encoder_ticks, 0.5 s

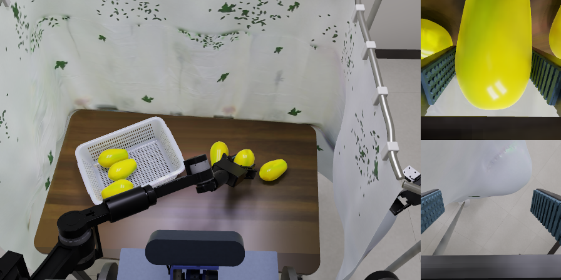R joints 50 -7 -114 99 121 -20, 299 -502 435, 30 -2 -95, 60 -78 20, 84. L joints 24 107 -40 144 -39 -48, 588 -131 68, 63 -37 -68, 51 86 0, 66. Camera -182 -27 1434, 53 1 -85, 2 -100 0
2612,1970,753,3176,3425,1819,84,2324,3262,1592,3692,1606,1500,66

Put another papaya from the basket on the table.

2612,1970,753,3176,3425,1819,84,2353,3334,1724,3687,1670,1541,84
